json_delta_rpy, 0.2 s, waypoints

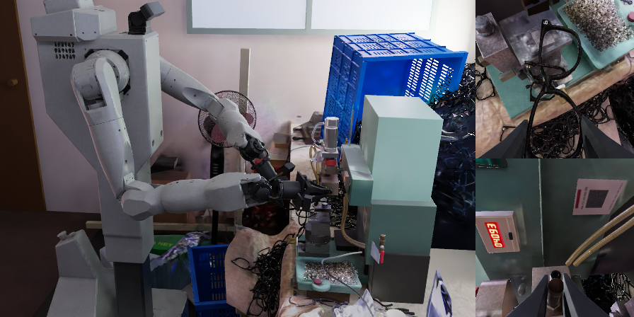R 750 -327 307, 95 28 -12, -12 -1 -99, 13. L 624 -200 210, 56 -31 -77, -49 -87 0, 47. Camera 642 -1749 927, -11 93 -34, 99 11 0

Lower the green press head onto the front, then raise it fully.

{"right": {"position": {"x": -0.1, "y": 2.1, "z": 46.5}, "rotation": {"roll": 1.7, "pitch": -8.6, "yaw": 0.9}, "grip": 0.41}, "left": {"position": {"x": -17.2, "y": 9.5, "z": 5.2}, "rotation": {"roll": -0.8, "pitch": -1.9, "yaw": 0.0}, "grip": 0.33}}
